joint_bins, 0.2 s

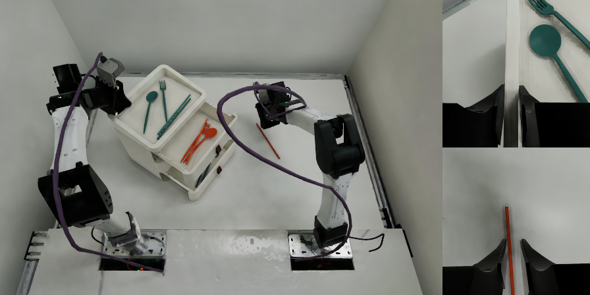R joints 19 117 79 -17 -1 -5, 459 -151 56, 54 20 -82, 40 -92 4, 14. L joints 19 85 79 -40 43 34, 392 333 266, 71 -49 -51, -56 -83 2, 16. Camera -182 37 964, 50 -1 -87, 0 -100 2

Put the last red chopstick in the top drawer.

129 128 128 128 130 129 39 128 128 128 128 128 128 0
